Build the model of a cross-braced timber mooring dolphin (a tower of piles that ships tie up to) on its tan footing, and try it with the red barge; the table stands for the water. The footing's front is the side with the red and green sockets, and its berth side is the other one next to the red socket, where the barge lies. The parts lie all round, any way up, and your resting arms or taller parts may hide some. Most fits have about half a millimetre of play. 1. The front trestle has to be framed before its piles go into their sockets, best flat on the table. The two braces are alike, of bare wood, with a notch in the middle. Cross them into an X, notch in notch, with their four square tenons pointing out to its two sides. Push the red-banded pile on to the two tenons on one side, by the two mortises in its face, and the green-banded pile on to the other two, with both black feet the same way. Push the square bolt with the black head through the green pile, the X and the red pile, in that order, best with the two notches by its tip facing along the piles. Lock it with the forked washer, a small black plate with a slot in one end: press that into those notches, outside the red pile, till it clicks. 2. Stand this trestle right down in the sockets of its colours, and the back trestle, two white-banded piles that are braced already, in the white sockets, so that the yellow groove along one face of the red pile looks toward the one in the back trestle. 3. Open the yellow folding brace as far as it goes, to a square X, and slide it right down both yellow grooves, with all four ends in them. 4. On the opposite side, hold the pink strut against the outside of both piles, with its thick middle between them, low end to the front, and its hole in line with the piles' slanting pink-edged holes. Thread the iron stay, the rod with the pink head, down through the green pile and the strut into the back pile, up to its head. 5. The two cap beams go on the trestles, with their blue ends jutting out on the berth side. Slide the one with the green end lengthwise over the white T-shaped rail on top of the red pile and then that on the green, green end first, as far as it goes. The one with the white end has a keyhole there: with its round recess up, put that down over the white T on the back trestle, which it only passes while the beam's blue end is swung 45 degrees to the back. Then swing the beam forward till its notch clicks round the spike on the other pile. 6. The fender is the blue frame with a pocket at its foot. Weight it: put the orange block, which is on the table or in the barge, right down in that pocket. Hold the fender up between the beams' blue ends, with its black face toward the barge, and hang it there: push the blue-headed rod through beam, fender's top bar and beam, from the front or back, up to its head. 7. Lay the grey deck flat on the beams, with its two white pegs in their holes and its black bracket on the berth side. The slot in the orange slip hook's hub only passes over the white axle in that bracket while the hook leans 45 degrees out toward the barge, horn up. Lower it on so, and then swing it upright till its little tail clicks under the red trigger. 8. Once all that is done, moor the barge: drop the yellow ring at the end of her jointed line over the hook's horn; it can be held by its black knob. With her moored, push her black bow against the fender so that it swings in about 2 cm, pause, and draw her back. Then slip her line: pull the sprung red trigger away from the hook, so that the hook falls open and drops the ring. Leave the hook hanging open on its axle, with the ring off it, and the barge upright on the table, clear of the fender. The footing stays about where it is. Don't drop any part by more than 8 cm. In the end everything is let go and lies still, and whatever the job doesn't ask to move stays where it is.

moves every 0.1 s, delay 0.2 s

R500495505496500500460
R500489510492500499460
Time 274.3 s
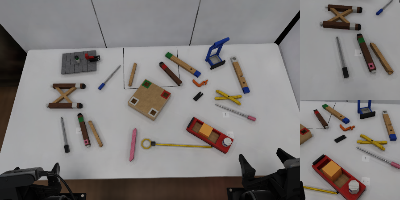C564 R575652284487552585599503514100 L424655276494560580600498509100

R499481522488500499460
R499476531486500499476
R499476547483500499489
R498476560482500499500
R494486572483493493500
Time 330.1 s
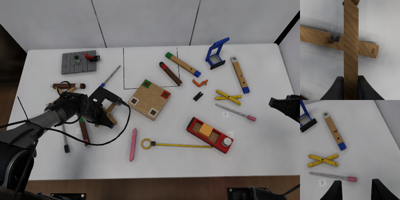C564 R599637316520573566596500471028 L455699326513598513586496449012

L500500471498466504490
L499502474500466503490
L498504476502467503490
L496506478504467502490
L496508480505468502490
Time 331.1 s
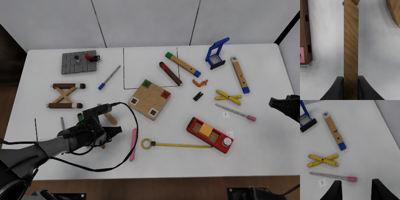C564 R599637316520573566596500471028 L454703307491598518591501540012

L500532496502493499490
L500524497
L501513497
L501504498
L500502497
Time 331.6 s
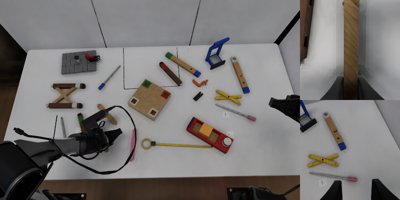C564 R599637316520573566596500471028 L454712307489597521586498552012

L500503496
L499503496
L499502497
L500501498
hold
hold
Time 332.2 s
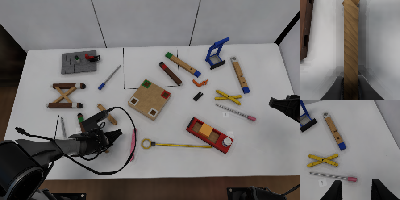C564 R599637316520573566596500471028 L454712306489597521586499551012

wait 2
L500502499
L500504499
L500505500
L500505501
L500500500
L500500500
hold
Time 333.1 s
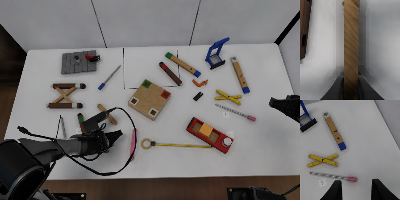C564 R599637316520573566596500471028 L454713306489597521586499551012

hold
L500500500500500500520
L500500500500500500520
L500500500500500500515
hold
hold
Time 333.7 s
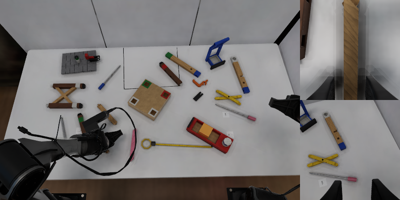C564 R599637316520573566596500471028 L454713306489597521586499550030

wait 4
L501494498
L502487497
L503481496
L502478497
L502473500500498500500
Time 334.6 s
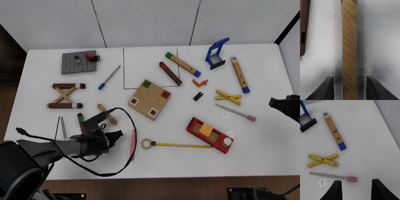C564 R599637316520573566596500471028 L454711305490597521587499550031

L503468503
L503464516497494500500
L502463527495490500500
L500464543492487498500
L498468552490487496500
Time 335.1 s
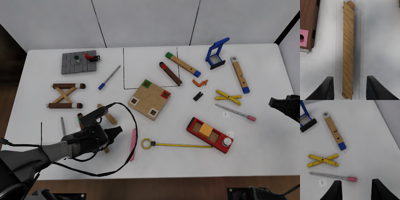C564 R599637316520573566596500471028 L455700308489598518584499555031

L495477559489489494500
L493483562489491492500
L492495557491494491500
L492504551494496491500
L495516532497498493500
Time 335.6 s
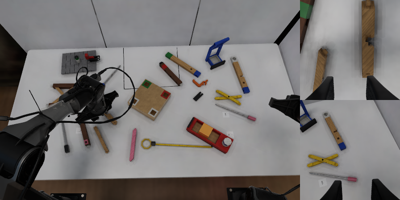C564 R599637316520573566596500471028 L453692333495600504573501568031

L498524517498500496500
L501516507
L502506506
L501499504
L500498504
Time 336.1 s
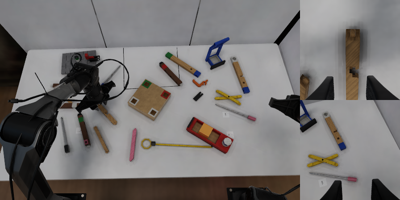C564 R599637316520573566596500471028 L451700340500600499573501569031

L500498503
L500498503
L500498503
L500498502
L500498502
L500498502
L501498502
L501499501
L500499501
hold
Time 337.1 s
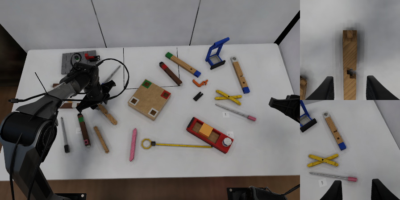C564 R599637316520573566596500471028 L451700341501600499573500569031

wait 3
L500510499500499500517
L500520499501499500517
L500520498500499500508
L499524495
L498523494
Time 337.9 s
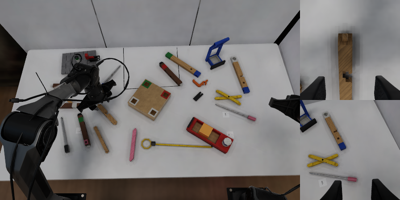C564 R599637316520573566596500471028 L452702342502600502573497568047

L498522494
L498520494
L498515495
L498513495
L498513495
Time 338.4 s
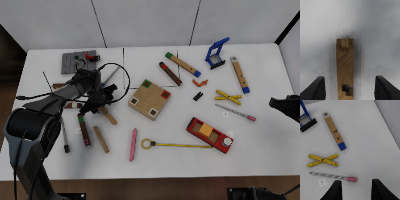C564 R599637316520573566596500471028 L452709342502600502573497568047

L498514494
L498515494
L498515494
L498512494
L498509494
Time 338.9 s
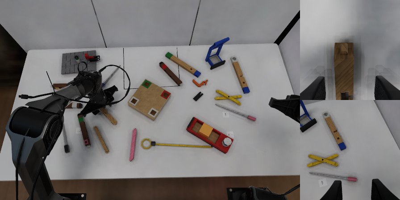C564 R599637316520573566596500471028 L452712342502600502573497568047

L497507494
L497506494
L498506494
L498505495
L499503497
